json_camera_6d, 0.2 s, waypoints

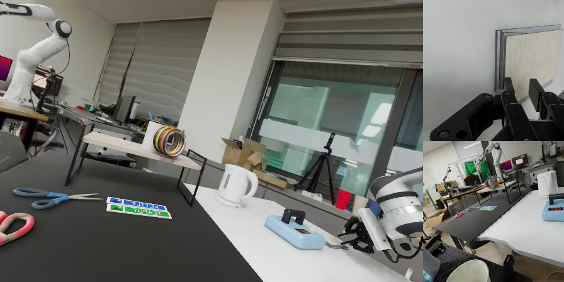R 539 402 850, -49 57 66, -5 -78 63, 25. Camera 264, 30 -95 0
{"arm": {"position": [0.539, 0.402, 0.850], "rotation": [-0.870, -0.275, -0.409, -0.049, -0.776, 0.628], "gripper": 0.025}}

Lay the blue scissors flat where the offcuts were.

{"arm": {"position": [0.542, 0.397, 0.843], "rotation": [-0.871, -0.277, -0.406, -0.049, -0.774, 0.631], "gripper": 0.025}}
